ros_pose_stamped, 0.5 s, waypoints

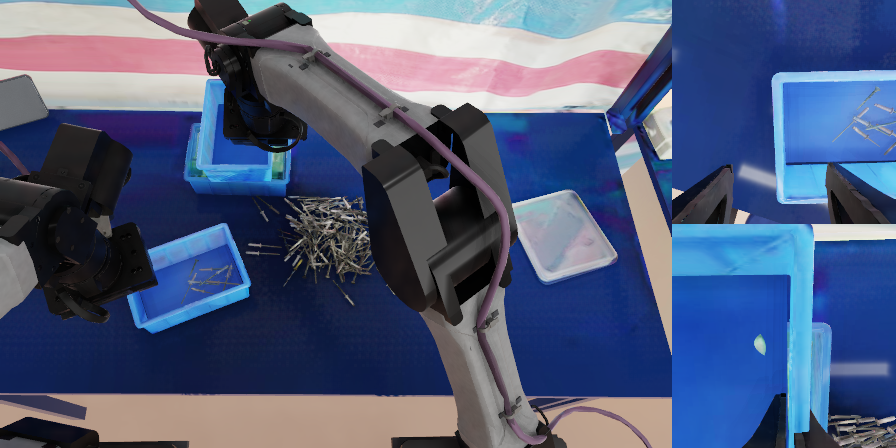R 427 34 88, 29 -1 -96, 0 -100 1, 2. L 207 203 99, 15 7 -99, 39 -92 0, 47. Camera 3 -16 690, 43 -6 -90, -2 -100 6
right_pose: {position: {x: 0.4272, y: 0.0341, z: 0.0881}, orientation: {x: 0.989, y: 0.001, z: 0.149, w: 0.004}}
right_gripper: {position: 0.0019}
left_pose: {position: {x: 0.2072, y: 0.2035, z: 0.0988}, orientation: {x: -0.977, y: -0.198, z: -0.081, w: 0.017}}
left_gripper: {position: 0.0471}

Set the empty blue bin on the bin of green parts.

right_pose: {position: {x: 0.4252, y: 0.0346, z: 0.0764}, orientation: {x: 0.989, y: 0.007, z: 0.147, w: 0.005}}
right_gripper: {position: 0.0379}
left_pose: {position: {x: 0.2072, y: 0.2035, z: 0.0988}, orientation: {x: -0.977, y: -0.199, z: -0.081, w: 0.018}}
left_gripper: {position: 0.0459}
